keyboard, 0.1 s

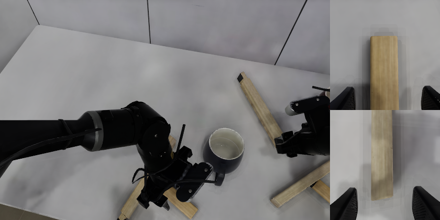R 296 574 296, -15 87 47, 96 2 28, 47. L 20 580 170, 24 95 -22, -64 -2 -77, 56. Camera 625, 0 83 55, 100 0 0

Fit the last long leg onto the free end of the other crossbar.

R> a1 f4 w2 L> d1 f4 s1
